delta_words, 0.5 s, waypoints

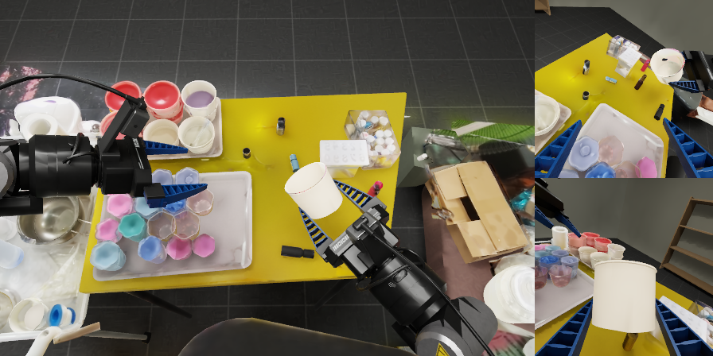R 91 583 232, -60 17 79, 75 -24 62, 69. L -134 558 278, 85 46 26, 44 -35 -83, 101. Camera 716, 0 91 42, 100 0 0

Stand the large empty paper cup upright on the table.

R right 1 down 2 tipaway 0 close 2 L right 130 down 9 near 23 tipnear 14 cw 14 tipright 23
